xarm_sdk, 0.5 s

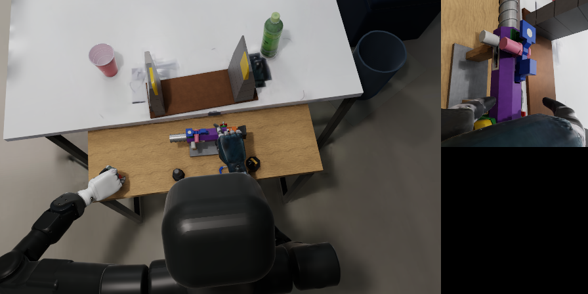R 436 -29 93, 64 49 -59, 68 0 74, 55, tips -19 89 158, -25 162 173, -25 101 110, -42 106 103, -57 111 98. L 349 346 -14, 50 11 -86, 17 -99 -3, 64, tips 7 83 167, 3 156 184, 26 102 112, 42 102 104, 58 110 101. Camera 7 -12 1219, 32 -2 -95, -11 -99 -1
right.set_servo_cartesian([435.7, -29.2, 92.5, 128.9, -19.2, 112.5])
right.set_gripper_position(626)
right.move_thumb(-19.4, 89.0, 158.5)
right.move_index(-24.6, 161.8, 172.8)
right.move_middle(-24.8, 100.7, 109.6)
right.move_ring(-41.7, 105.6, 103.0)
right.move_little(-57.1, 111.3, 97.9)
left.set_servo_cartesian([349.1, 345.8, -14.4, -177.9, -30.4, 8.6])
left.set_gripper_position(725)
left.move_thumb(6.7, 83.3, 166.6)
left.move_index(2.6, 156.3, 184.1)
left.move_middle(26.0, 101.9, 112.2)
left.move_ring(42.1, 102.5, 103.6)
left.move_little(57.8, 109.6, 101.0)

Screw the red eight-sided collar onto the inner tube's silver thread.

right.set_servo_cartesian([435.7, -31.5, 89.1, 129.3, -19.4, 112.1])
right.set_gripper_position(686)
right.move_thumb(-19.4, 89.7, 158.3)
right.move_index(-24.7, 161.3, 172.8)
left.set_servo_cartesian([349.1, 345.6, -14.2, -178.0, -30.4, 8.6])
left.set_gripper_position(798)
left.move_index(2.7, 155.8, 184.1)
